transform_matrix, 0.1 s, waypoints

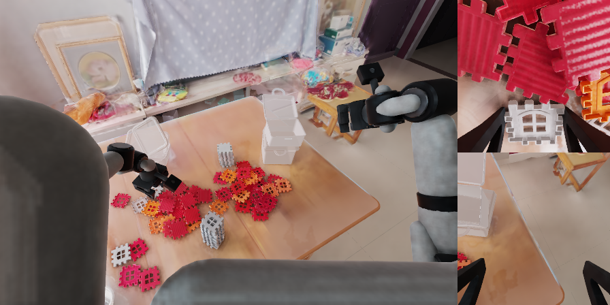R 546 -271 318, 73 -13 -68, 2 -98 21, 89. L 514 324 13, 0 0 -100, -92 38 0, 52. Base. Camera 63 61 681, 69 1 -72, 2 -100 0
right matrix: 0.688 0.025 0.725 0.546 0.171 -0.977 -0.129 -0.271 0.705 0.213 -0.676 0.318; gripper: 0.089
left matrix: -0.384 -0.923 -0.002 0.514 -0.923 0.384 -0.001 0.324 0.002 0.001 -1.000 0.013; gripper: 0.052
base: 0.000 0.000 0.000

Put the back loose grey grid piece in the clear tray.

right matrix: 0.688 0.022 0.725 0.546 0.170 -0.977 -0.132 -0.271 0.705 0.214 -0.676 0.318
left matrix: -0.371 -0.929 0.001 0.514 -0.929 0.371 -0.004 0.322 0.003 -0.002 -1.000 0.019; gripper: 0.046
base: 0.000 0.000 0.001
